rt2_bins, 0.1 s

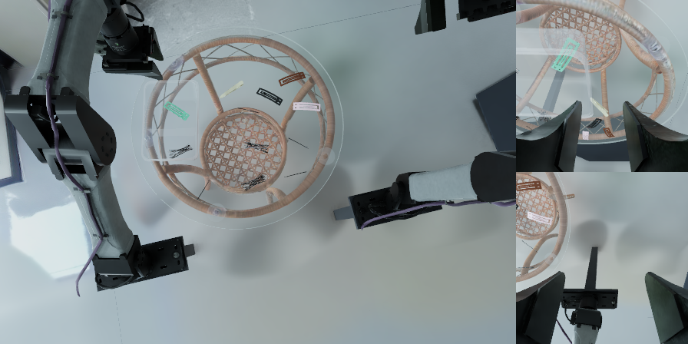R 273 -352 314, 45 0 -89, 3 -100 2, 87. L 420 169 111, -4 2 -100, 98 -21 -5, 44. Camera 9 27 784, 18 -4 -98, -23 -97 0

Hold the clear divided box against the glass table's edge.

0 128 128 128 128 128 128 0 128 128 128 128 128 128 127
